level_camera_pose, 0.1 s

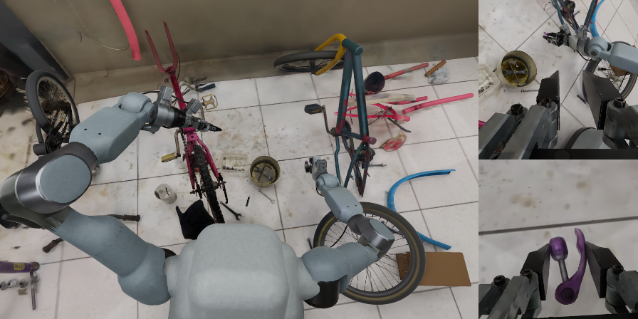R 403 1388 484, -4 78 62, 100 -1 8, 33. L -78 842 426, 76 64 10, 57 -58 -58, 22. Camera 1463, 0 94 34, 100 0 0
R601847371496578562600499508033 L480711356576564510557442442022

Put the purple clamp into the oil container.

R590844370498580561600501503000
